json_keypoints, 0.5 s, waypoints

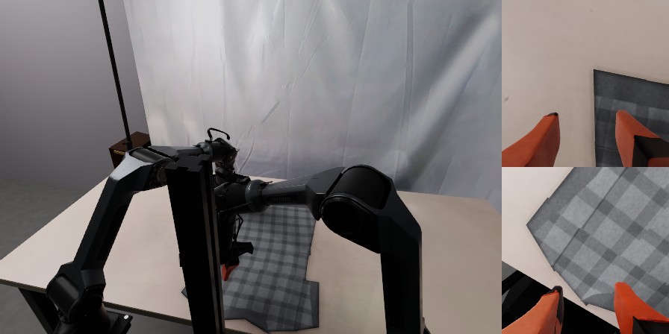R 140 63 88, -2 13 -99, 49 -86 -12, 40. L 508 135 67, 41 11 -91, 24 -97 -1, 44. Camera -272 -95 620, 86 15 -49, 17 -98 0
{"right": {"points": [141.5, 47.1, 207.0, 124.9, 88.9, 91.8, 154.4, 37.0, 84.4]}, "left": {"points": [459.0, 122.1, 175.7, 515.5, 103.9, 66.6, 500.2, 166.0, 67.1]}}

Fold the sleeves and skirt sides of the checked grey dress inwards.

{"right": {"points": [159.5, 122.1, 171.2, 172.3, 173.1, 58.4, 155.8, 110.4, 47.4]}, "left": {"points": [475.0, 113.9, 170.3, 534.0, 98.4, 62.0, 515.2, 160.2, 62.1]}}
